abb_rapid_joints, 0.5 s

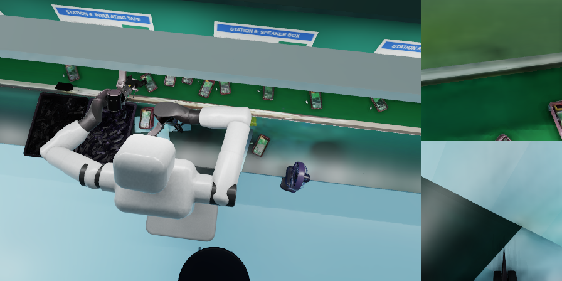R joints 81 9 -105 -95 -2 45 73, 320 29 18, 8 -8 -99, 71 71 0, 6. L joints -29 59 43 -110 -86 33 41, 523 264 100, 76 -7 -65, -9 -100 0, 70. Camera -35 -198 1336, 23 4 -97, 14 -99 -1
T_ROB_R: MoveAbsJ [81.2,9.3,-105.5,-95.4,-2.4,44.6,72.6], vmax, fine, tool0;
T_ROB_R: g_MoveTo 5.6;
T_ROB_L: MoveAbsJ [-28.7,58.9,42.8,-110.4,-86.5,33.4,40.9], vmax, fine, tool0;
T_ROB_L: g_MoveTo 69.5;

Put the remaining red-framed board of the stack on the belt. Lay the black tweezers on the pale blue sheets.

T_ROB_R: MoveAbsJ [84.0,8.1,-108.9,-95.0,3.3,44.5,67.9], vmax, fine, tool0;
T_ROB_R: g_MoveTo 44.5;
T_ROB_L: g_MoveTo 70.6;
